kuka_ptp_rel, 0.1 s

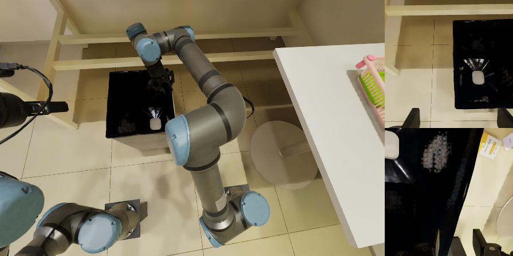R joints 109 -46 55 -75 -101 11, 606 11 -215, -30 -32 -90, 23 -94 26, 42. L joints 72 -126 111 -101 -80 -16, 373 345 80, 49 0 -87, 0 -100 -1, 88. Camera 112 -12 512, 34 -10 -93, -13 -99 6

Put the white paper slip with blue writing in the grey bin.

R: PTP_REL {A1 -2.60, A2 -0.69, A3 1.79, A4 -2.22, A5 0.24, A6 -5.18}
R: GRIP(46.3)
